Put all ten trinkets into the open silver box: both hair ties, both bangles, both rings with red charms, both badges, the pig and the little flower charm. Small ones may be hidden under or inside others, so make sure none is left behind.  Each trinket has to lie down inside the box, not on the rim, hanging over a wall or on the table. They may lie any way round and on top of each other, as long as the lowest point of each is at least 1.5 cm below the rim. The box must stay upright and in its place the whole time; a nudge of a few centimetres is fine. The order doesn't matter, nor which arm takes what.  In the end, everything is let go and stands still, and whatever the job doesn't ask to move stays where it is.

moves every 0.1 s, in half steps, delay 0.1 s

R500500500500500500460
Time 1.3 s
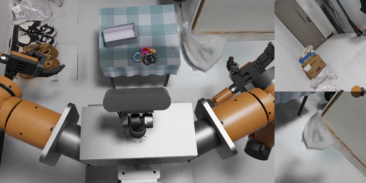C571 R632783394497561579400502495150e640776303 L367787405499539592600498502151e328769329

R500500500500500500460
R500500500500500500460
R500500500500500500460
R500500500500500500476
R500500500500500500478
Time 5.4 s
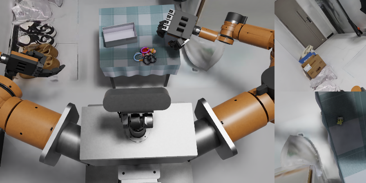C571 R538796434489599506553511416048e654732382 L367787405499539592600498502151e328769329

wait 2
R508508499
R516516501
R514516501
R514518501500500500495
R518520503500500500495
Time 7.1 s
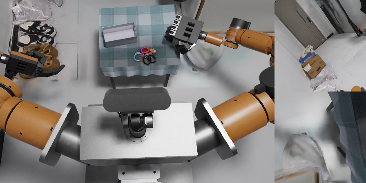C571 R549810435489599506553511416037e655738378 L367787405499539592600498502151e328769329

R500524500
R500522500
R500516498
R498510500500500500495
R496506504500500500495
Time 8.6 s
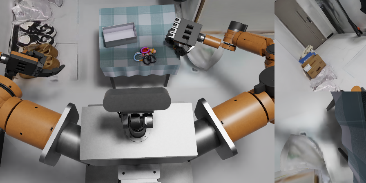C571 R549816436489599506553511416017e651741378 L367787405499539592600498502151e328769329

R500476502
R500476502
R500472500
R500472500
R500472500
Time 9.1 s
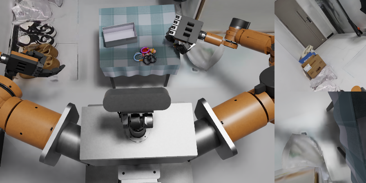C571 R549810435489599506553511416017e655738379 L367787405499539592600498502151e328769329

R500470502
R500470502
R500472500
R500478500
R500488502
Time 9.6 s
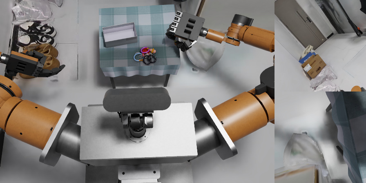C571 R549802435489599506553511416017e658734379 L367787405499539592600498502151e328769329

hold
hold
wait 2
R488500503e494504500
R458498507504502502500e474516508
R417494512506506504500e447528514
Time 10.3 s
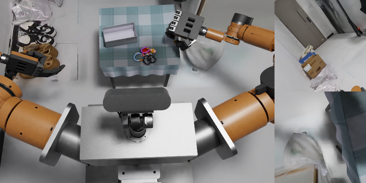C571 R546801436489599507552512416017e655735380 L367787405499539592600498502151e328769329

R380494510504506506500e421538517
R354490500504504506500e399544515
R337490485502504504500e384544508
R327488464498504504500e373540497
R330490444496502502500e371536487
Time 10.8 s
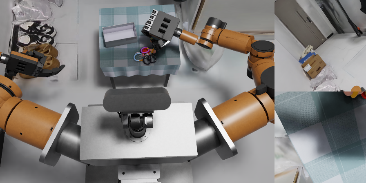C571 R511800437487598512547517413017e632744382 L367787405499539592600498502151e328769329

R340490425494498498500e376528476
R356490416494496496500e388520472
R382492418494496498500e406512468
R413494430494496498500e430508473
R451496455496496498500e459504483
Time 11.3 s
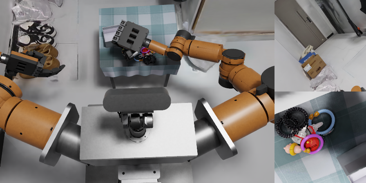C571 R475798418489599508548512413017e604750376 L367787405499539592600498502151e328769329

R481496483e486500495
hold
hold
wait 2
R500512500
R500524500
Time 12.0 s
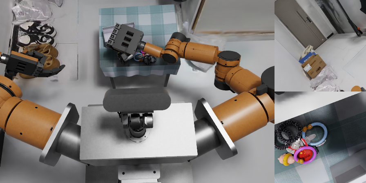C571 R471798415489599506550511414017e599751374 L367787405499539592600498502151e328769329

R500524500
R500524500
R500526500
R500528500
R500530500
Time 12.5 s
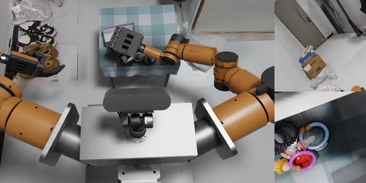C571 R470804415489599506549511414017e597751373 L367787405499539592600498502151e328769329

R500530500
R500520500
R500518500
R500524502
R500526500
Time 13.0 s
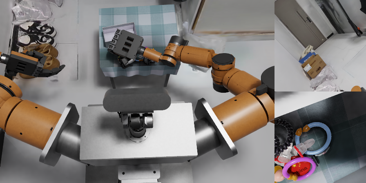C571 R470811415489599506549511414017e593751371 L367787405499539592600498502151e328769329

R500522500
R500518500
R500508500500500500518
R500502500500500500518
R500500500500500500505
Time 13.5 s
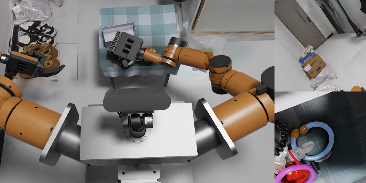C571 R470815415489599507549511414032e590752369 L367787405499539592600498502151e328769329

hold
hold
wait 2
R504496496
R505492492
R504484496
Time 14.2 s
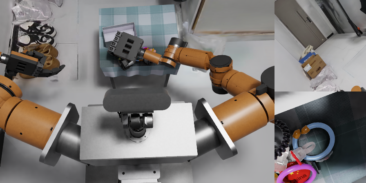C571 R471814414489599507550511414034e591752369 L367787405499539592600498502151e328769329

R500476500
R500482500
R500482500
R500476500
R500472500
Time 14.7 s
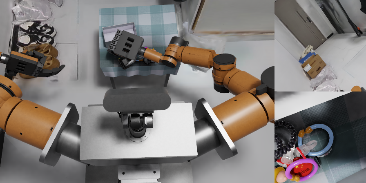C571 R471809414489599507550511414034e595752371 L367787405499539592600498502151e328769329

R500470500
R500482502
R498482502
R498476500
R500482500
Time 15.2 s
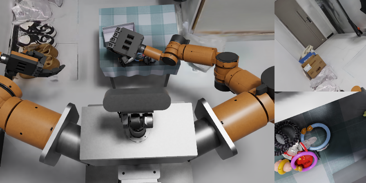C571 R471803414489599507550511414034e598751373 L367787405499539592600498502151e328769329

R500494500
hold
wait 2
R506502500e506504500
R524506502496504502500e526512498
R551512507492508507500e552524496
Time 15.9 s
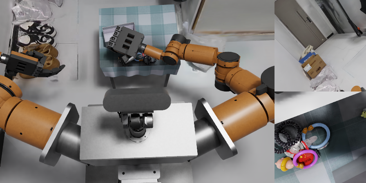C571 R472802414489599506549511414034e601752373 L367787405499539592600498502151e328769329

R575516509491512509500e576532491
R601518515491516509500e597536485
R626516519489520511500e617536476
R648510524491524509500e630530465
R668504525492526507500e639520454
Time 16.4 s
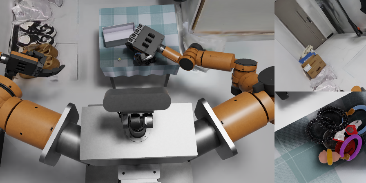C571 R498805418481598501535508407034e625760369 L367787405499539592600498502151e328769329

R682496524494528504500e645504446
R688486519498530500500e642488440
R685476509500528496500e636472439
R677468502499526492500e626456439
R662462495499524490500e610444444
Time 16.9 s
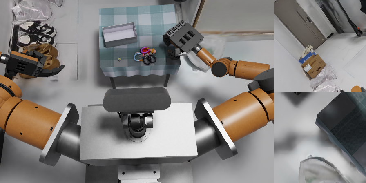C571 R546800423481598504509506401034e661758355 L367787405499539592600498502151e328769329

R640458488501518490500e595438451
R613460486501514490500e575438459
R587464486501510490500e556446470
R559472486499506492500e539458479
R534484492e521474489
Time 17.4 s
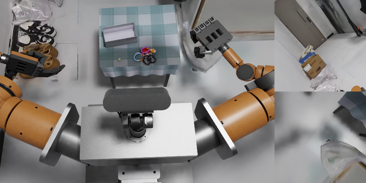C571 R577789420491599508496507400034e682744344 L367787405499539592600498502151e328769329

R512494497e508490495
hold
hold
hold
hold
L500500500500500500460
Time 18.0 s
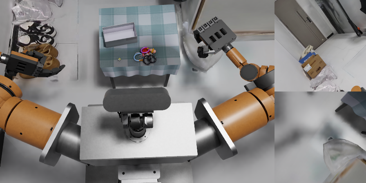C571 R580788420492599507495507400034e685741342 L367787405499539592600498502151e328769329

L500500500500500500460
L500500500500500500460
L500500500500500500460
L500500500500500500474
L500500500500500500476
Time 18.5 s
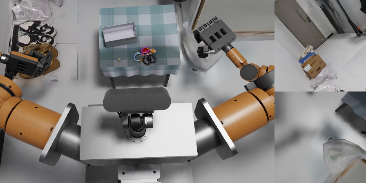C571 R580788420492599507495507400034e685741342 L367787405499539592600498502059e328769329

hold
hold
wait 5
L502500502e500500500
L504500506500498498500e502502500
L509500511500496496500e506502502
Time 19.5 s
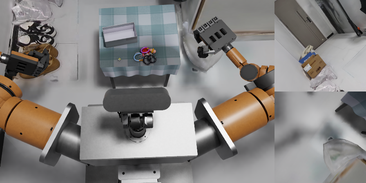C571 R580788420492599507495507400034e685741342 L367787405499539592600498502047e328769329

L515502519500494494500e508504501
L522502525499492492500e510506501
L526502528499490490500e512506501
L530502534499488488500e514508503
L535502538497486486500e516508505
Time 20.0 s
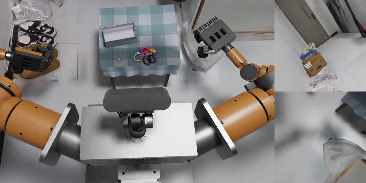C571 R580788420492599507495507400034e685741342 L372787412494539592599490510047e331770330

L539500541497484486500e518508505
L541500545497484484500e520508505
L545500547497482482500e522510506
L549502549495480480500e524510506
L554502550493480480500e527508508
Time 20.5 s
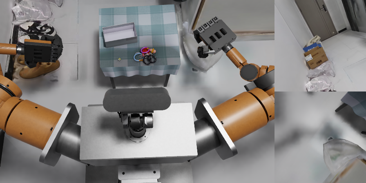C571 R580788420492599507495507400034e685741342 L383787424485544589593476527047e336772331

L556502550493480478500e529508510
L558502550490480477500e529508510
L559502548488478477500e531508510
L563502548488478477500e533508510
L567504545486478477500e533506512
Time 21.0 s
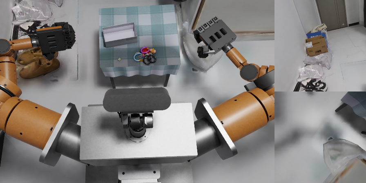C571 R580788420492599507495507400034e685741342 L398788438478556580579461548047e344775334

L569504543484478477500e533506512
L569504539484478477500e535504512
L573506535482476477500e535504510
L574508531480478475500e535502512
L576508525482480477500e537502511
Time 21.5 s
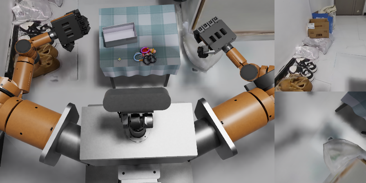C571 R580788420492599507495507400034e685741342 L417790449476573564555456571047e353776337

L577510519481478479500e537500511
L579510513479478479500e535498512
L581508506479480479500e535498514
L580508501481480481500e535496514
L578508495481482483500e535496512
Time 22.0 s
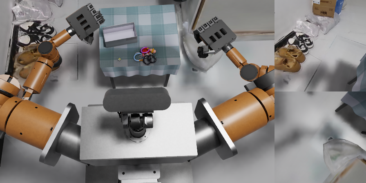C571 R580788420492599507495507400034e685741342 L437793453480588544530463588047e363775340

L577508487479482483500e535494514
L573508483481482485500e533492514
L571506477483482487500e533492512
L566506471483482487500e531490514
L562502470485484489500e533490512
